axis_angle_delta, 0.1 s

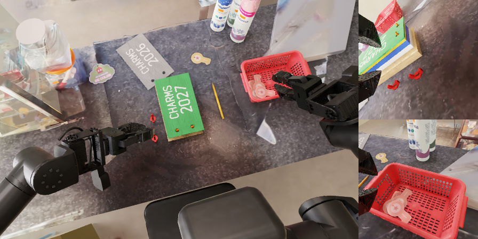R 412 -319 144, 61 20 -77, -73 -25 -64, 23. L 381 101 97, 25 -74 -63, 53 65 -54, 41. Camera 166 54 931, 25 -6 -97, -25 -97 0

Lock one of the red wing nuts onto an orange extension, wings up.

right position: 0.0 0.0 0.0; rotation: -0.87 -0.45 -0.22 0.1; gripper: 2.4
left position: -0.3 -0.4 0.2; rotation: 0.75 -0.35 -0.56 17.7; gripper: 4.2
